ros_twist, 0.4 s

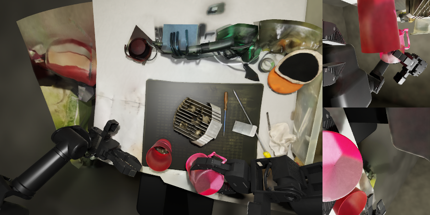R 208 -29 180, -45 66 -61, 66 70 28, 96. L 176 200 160, -34 -92 19, -5 21 98, 36. Camera 453 75 713, -5 11 -99, 15 -98 -12

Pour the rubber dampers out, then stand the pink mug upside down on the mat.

right_twist: {linear: {x: 0.030, y: -0.165, z: -0.179}, angular: {x: -0.56, y: 0.36, z: -0.28}}
right_gripper: {position: 0.055}
left_twist: {linear: {x: 0.000, y: 0.000, z: 0.000}, angular: {x: 0.00, y: 0.00, z: 0.00}}
left_gripper: {position: 0.036}
